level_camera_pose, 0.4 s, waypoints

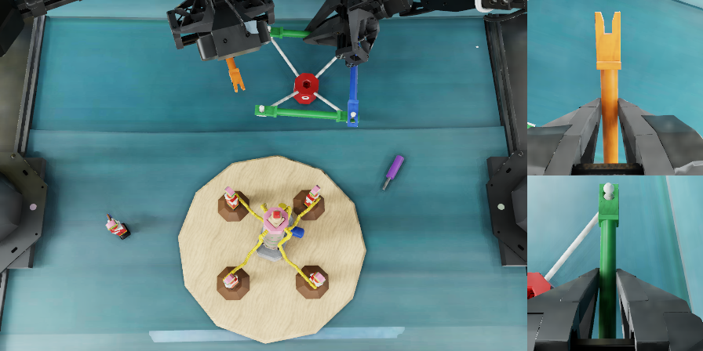R 84 697 458, -77 64 6, 8 0 100, 11. L -53 658 396, 4 98 -19, -95 -2 -30, 10. Camera 775, 1 96 28, 100 -1 0
R521674364423564506508500600011 L487665349504598481405498470010

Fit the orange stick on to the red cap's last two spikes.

R521674364423564506508500600002 L496660347502598481401500488000
